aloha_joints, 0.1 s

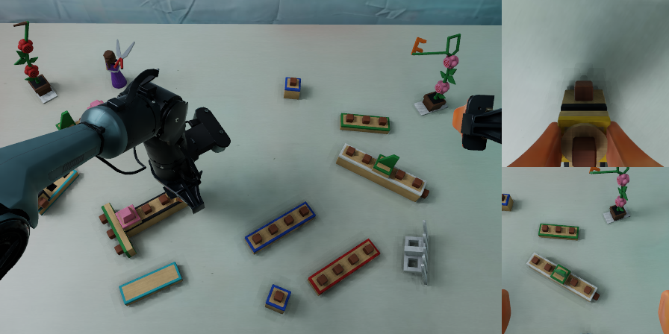R joints -6 58 -65 3 63 -2, 264 -309 313, 64 -3 -77, -5 -100 0, 100. L joints -34 112 -75 -3 57 28, 311 96 55, 1 -1 -100, -86 -51 -1, 30. Camera -11 -3 706, 48 -3 -88, -2 -100 2
[-0.592, 1.953, -1.303, -0.048, 0.990, 0.493, 0.30, -0.100, 1.016, -1.127, 0.045, 1.091, -0.030, 1.00]

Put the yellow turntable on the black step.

[-0.593, 1.993, -1.270, -0.049, 0.966, 0.488, 0.00, -0.100, 1.016, -1.127, 0.045, 1.091, -0.030, 1.00]
